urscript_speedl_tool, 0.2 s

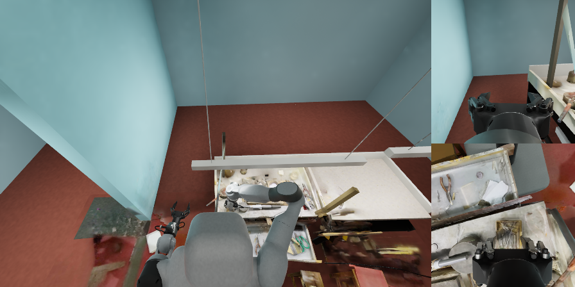R 79 1282 458, 0 100 0, -97 0 24, 59. L -263 1135 456, 14 26 96, 99 -1 -14, 89. Camera 1300, -2 75 66, 100 3 0

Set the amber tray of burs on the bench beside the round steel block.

speedl(in_tool([0.002, 0.000, 0.007, 0.00, 0.00, 0.00]), a=5) # right
rq_move(46) # right
speedl(in_tool([0.000, 0.000, 0.000, 0.00, 0.00, 0.00]), a=5) # left
rq_move(0) # left
